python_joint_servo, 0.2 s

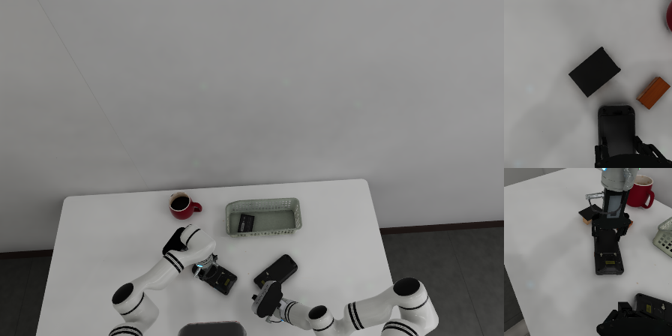R joints 47 83 7 116 6 -42 -112, 259 -35 91, 33 48 -82, 83 -56 0, 0. L joints -59 -109 -62 -54 -50 85 82, 364 122 45, 0 -1 -100, 84 -54 1, 49. Camera 71 -19 1275, 49 -1 -87, -3 -100 0
right.servo_j([0.822, 1.454, 0.119, 2.024, 0.097, -0.732, -1.954])
right.gripper.move(0.000)
left.servo_j([-1.028, -1.908, -1.080, -0.937, -0.869, 1.485, 1.430])
left.gripper.move(0.049)

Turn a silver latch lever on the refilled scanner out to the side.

left.servo_j([-1.052, -1.937, -1.080, -0.932, -0.859, 1.491, 1.372])
left.gripper.move(0.006)
